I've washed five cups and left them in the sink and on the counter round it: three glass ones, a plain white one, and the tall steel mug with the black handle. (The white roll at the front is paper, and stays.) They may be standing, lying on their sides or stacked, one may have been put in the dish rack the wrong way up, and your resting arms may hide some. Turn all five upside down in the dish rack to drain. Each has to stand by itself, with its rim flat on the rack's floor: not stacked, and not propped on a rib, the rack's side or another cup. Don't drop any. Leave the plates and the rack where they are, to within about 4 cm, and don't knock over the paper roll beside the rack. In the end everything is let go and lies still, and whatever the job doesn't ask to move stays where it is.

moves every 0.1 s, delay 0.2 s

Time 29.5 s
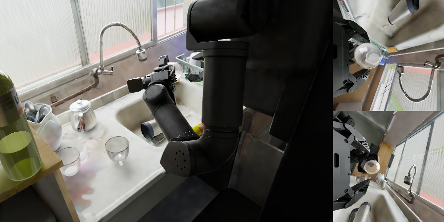C536 R520621503408482466473594522095e647595492 L508624497517533593475411537084e526606358

L501498501e495499497
L501498501
L501496501
L500497501
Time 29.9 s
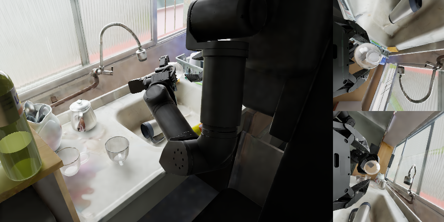C536 R520621503408482466473594523095e647595492 L509624498518533593474411536084e525606358

L500498501
hold
hold
hold
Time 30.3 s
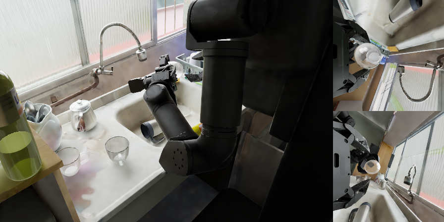C536 R520621503408482466473594523095e646595492 L509623498518532593474410536084e525606358

R494499496
R487499492
R478497484
R471495480
R472494480
R475494483
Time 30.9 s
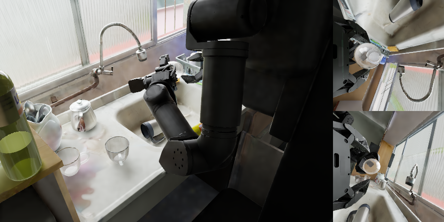C536 R514621499407482466474594523095e643597490 L509623498518532593474410536084e525606358

R483496489
R489497492
R495500497500500500460
R498500499500500500460
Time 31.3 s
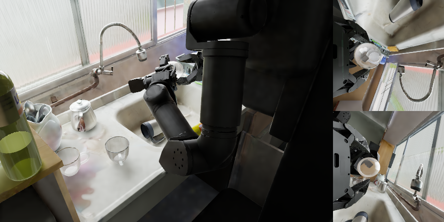C536 R505619492408481466473594523095e638601488 L509623498518532593474410536084e525606358

R499500501500500500460
R500498499500500500460
R500498499500500500460
R500498499499500500460
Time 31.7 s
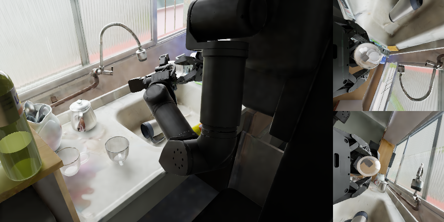C536 R504620492407482466474594523077e638601487 L509623499518531593474410535084e525606358

hold
hold
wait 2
L500501500500500500514
L500501500500500500511
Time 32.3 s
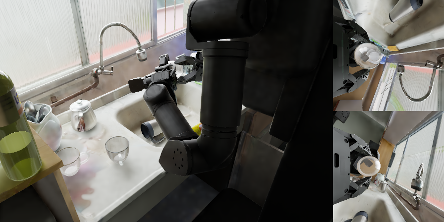C536 R504620492407482467474594523077e638601487 L509623499518532593474410535084e525606358

L500501500500500500509
R500502501 L499501500500500500506
R500502502
R500502502
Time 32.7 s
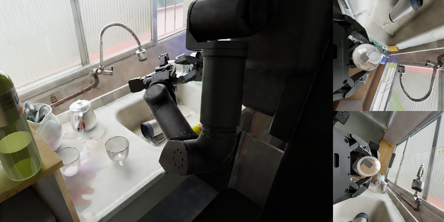C536 R504619492408482466473594522077e638601487 L509623499518532593474410536093e525606358

R500502501
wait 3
R503500506503499499490 L498498495
R506500512505499498490 L496497489
R515499527510497496490 L489494476
R521499536514495493490 L484492466
